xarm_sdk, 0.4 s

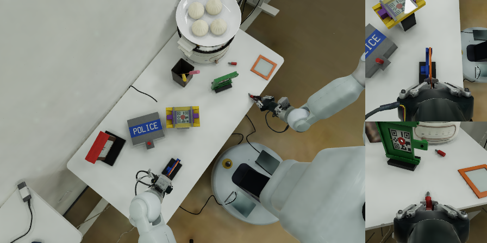R 323 -332 14, 69 -18 -71, -25 -97 0, 14. L 442 263 157, 1 -32 -95, -100 -3 0, 5. Camera 434 161 1176, 10 -13 -99, -80 -60 0
right.set_servo_cartesian([323.4, -332.2, 13.9, 179.9, -45.1, -14.4])
right.set_gripper_position(131)
left.set_servo_cartesian([442.3, 262.8, 157.4, 180.0, -18.9, -88.4])
left.set_gripper_position(43)

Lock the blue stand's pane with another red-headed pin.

right.set_servo_cartesian([323.5, -332.1, 13.9, 179.9, -45.1, -14.4])
right.set_gripper_position(0)
left.set_servo_cartesian([441.6, 262.5, 143.9, 179.8, -19.0, -88.4])
left.set_gripper_position(0)
